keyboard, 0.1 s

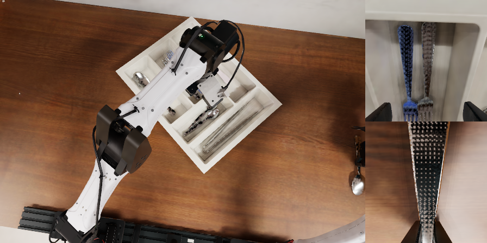R 555 733 69, -4 99 -15, 98 1 -18, 9. L 35 650 307, -9 97 20, -74 7 -67, 53. Camera 747, 0 96 27, 100 0 0

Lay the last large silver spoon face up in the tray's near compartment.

R> x9 L> d2 r7 s3 k1 l2
